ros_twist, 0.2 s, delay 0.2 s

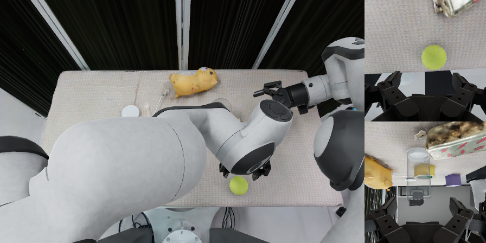R 527 -281 157, -12 90 -41, -99 -12 3, 85. L 282 -195 134, -27 1 -96, -9 -100 1, 85. Camera 179 1 848, 38 -1 -92, 0 -100 1

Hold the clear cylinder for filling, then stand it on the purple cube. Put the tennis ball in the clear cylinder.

right_twist: {linear: {x: 0.008, y: 0.002, z: -0.009}, angular: {x: 0.07, y: 0.01, z: 0.02}}
right_gripper: {position: 0.085}
left_twist: {linear: {x: 0.000, y: -0.012, z: -0.017}, angular: {x: 0.01, y: 0.00, z: 0.07}}
left_gripper: {position: 0.085}
